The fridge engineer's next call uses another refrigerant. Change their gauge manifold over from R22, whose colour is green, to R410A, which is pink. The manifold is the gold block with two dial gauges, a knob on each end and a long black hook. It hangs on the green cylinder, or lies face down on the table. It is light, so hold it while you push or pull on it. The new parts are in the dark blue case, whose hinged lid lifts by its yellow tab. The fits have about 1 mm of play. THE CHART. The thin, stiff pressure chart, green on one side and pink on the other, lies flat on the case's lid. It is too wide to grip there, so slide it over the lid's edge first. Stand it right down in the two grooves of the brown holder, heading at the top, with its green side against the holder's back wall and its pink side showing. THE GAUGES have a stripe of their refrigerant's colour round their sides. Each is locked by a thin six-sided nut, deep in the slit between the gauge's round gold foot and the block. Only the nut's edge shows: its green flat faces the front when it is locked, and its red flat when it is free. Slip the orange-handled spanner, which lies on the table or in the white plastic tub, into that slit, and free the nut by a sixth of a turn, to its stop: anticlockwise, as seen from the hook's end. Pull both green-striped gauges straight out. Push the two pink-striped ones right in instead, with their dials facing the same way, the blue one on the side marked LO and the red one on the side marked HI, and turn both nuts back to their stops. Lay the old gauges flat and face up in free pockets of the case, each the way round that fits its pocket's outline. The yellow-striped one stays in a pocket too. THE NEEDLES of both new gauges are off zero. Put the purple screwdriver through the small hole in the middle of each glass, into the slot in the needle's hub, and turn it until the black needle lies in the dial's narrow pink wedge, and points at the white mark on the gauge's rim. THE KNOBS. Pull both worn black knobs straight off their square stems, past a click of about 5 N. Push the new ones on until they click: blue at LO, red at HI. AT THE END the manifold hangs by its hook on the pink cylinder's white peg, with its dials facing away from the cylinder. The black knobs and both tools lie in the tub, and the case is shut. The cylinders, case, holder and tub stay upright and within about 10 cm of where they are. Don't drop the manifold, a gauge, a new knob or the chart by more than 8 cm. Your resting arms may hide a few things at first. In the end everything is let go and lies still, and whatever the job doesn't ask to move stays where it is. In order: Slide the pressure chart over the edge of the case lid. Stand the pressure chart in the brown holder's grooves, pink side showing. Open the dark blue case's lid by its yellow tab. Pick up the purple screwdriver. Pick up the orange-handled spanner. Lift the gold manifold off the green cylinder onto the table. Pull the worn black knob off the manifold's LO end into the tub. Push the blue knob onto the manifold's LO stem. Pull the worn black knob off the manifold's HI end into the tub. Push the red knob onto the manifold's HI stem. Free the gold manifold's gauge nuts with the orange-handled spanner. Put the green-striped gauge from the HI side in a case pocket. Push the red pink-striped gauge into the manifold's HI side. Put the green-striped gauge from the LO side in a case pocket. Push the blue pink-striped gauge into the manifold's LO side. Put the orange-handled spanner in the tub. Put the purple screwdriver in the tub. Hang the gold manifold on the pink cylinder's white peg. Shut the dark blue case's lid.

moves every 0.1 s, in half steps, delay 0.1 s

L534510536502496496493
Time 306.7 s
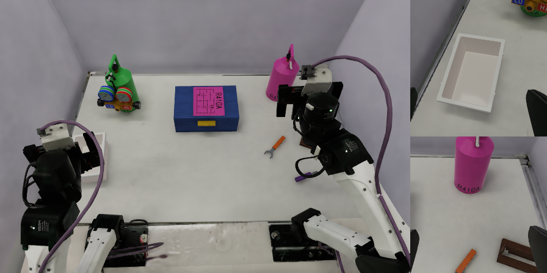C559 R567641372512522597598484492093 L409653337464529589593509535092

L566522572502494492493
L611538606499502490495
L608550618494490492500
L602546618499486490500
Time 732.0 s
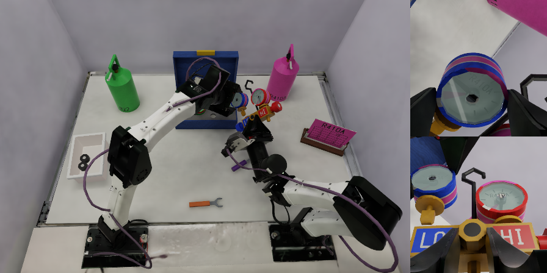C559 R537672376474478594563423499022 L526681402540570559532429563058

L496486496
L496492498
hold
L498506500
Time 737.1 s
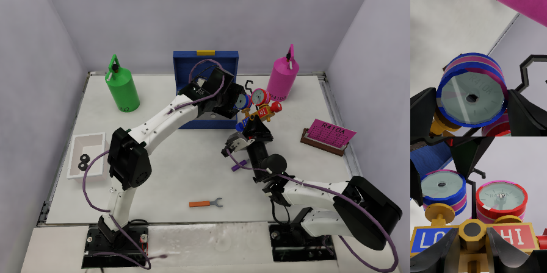C559 R537673376474478594563422499022 L529680399541569560532428562058

R500496500 L501492488
R502492498 L501488488
R502492498 L501486488
R502492498 L499488488
R500492498 L499486488
R500492498 L499488488
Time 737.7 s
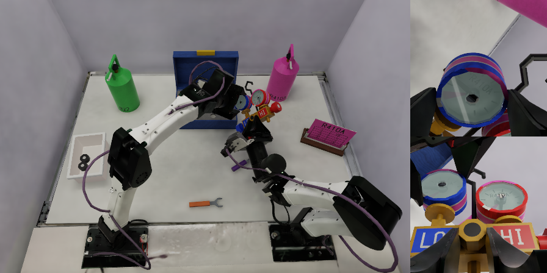C559 R537673376475480595562422500022 L529681399540569560531428562058

R500492498 L499488490
R500492498 L499488490
R500494498 L498490492
L498496494
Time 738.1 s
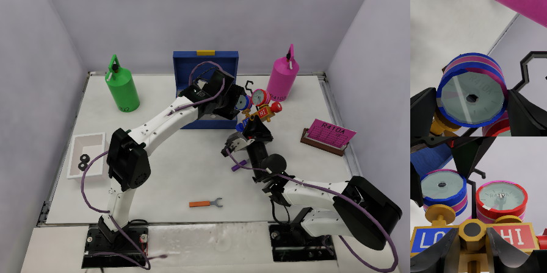C559 R537673376475478594563422499022 L529680398540568561531427561058

L498498496
hold
hold
hold
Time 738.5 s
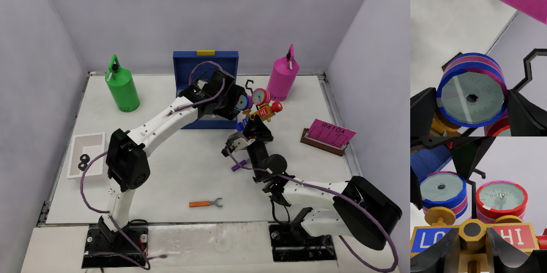C559 R537672376475477594564423499022 L529679397541568561531427561058

L498502502
L498502502
hold
hold
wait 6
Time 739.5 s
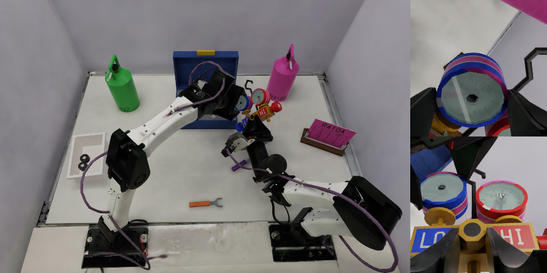C559 R537672376474478594563423499022 L529679397540569560531428562058

L502500498
L504502494
L505502490
L505504488500502500490
L507506482
L507506476
L509508474
L509506472
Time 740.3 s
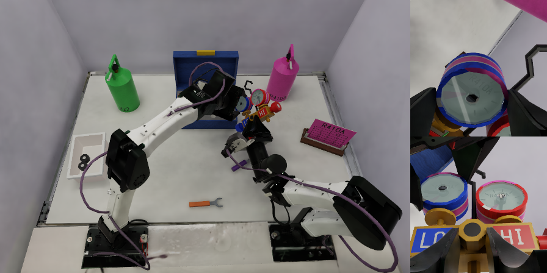C559 R537673376474478594563422500022 L529680395540570559532428562058

R502496500 L509504476500502498490
R502496500 L507504480
R502496500 L505502484
R502496500 L505502484
